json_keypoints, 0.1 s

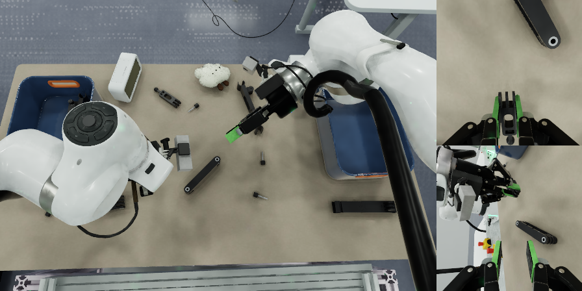R 531 -54 131, -47 79 -39, 48 -15 -86, 39. L 459 152 53, 6 -3 -100, -98 -19 -5, 22. Camera 300 3 717, 33 -4 -94, -2 -100 3
{"right": {"points": [586.7, -149.2, 178.7, 516.5, -49.9, 156.8, 545.0, -58.5, 105.9]}, "left": {"points": [452.1, 155.7, 172.4, 438.3, 148.0, 51.7, 479.1, 156.0, 53.7]}}

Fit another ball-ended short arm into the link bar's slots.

{"right": {"points": [587.8, -150.9, 177.0, 518.3, -51.0, 155.8, 546.3, -59.3, 105.2]}, "left": {"points": [453.8, 137.3, 180.3, 461.1, 126.0, 60.6, 477.9, 137.1, 62.3]}}
